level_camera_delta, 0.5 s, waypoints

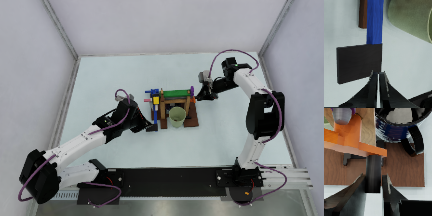R 152 827 533, -87 49 -4, -7 -4 100, 12. L -83 838 404, 45 70 55, 78 -61 15, 0. Camera 961, -2 87 50, 100 3 0

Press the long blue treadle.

R502505494495500497488 L501502499499501501500
